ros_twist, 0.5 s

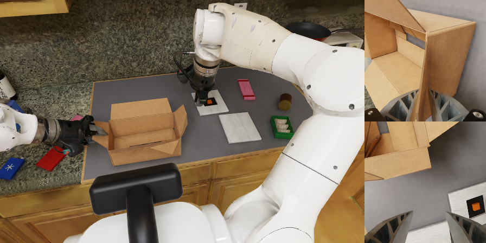R 490 -214 228, 26 3 -97, 95 -22 24, 40. L 455 124 163, 36 -68 -64, -4 67 -74, 9. Camera -118 -31 735, 71 -14 -69, -19 -98 0

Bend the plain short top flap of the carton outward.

right_twist: {linear: {x: 0.057, y: -0.046, z: -0.030}, angular: {x: 0.15, y: 0.06, z: -0.68}}
right_gripper: {position: 0.040}
left_twist: {linear: {x: -0.001, y: -0.001, z: 0.000}, angular: {x: 0.00, y: 0.00, z: 0.00}}
left_gripper: {position: 0.008}
